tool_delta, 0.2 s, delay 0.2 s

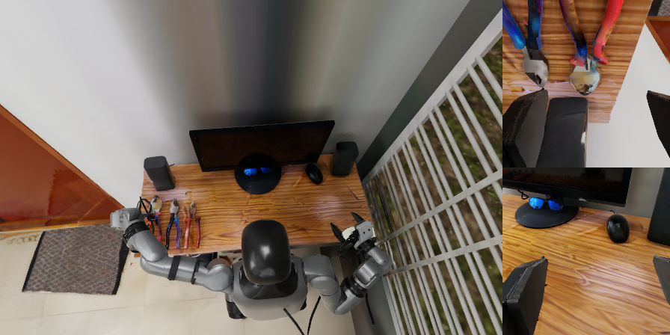R 309 947 289, -45 26 85, 89 2 46, 80. L -403 983 307, -2 95 31, -99 1 -10, 72. Camera 1098, -1 89 46, 100 1 0

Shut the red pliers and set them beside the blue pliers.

R500500500 L498501500500499500501
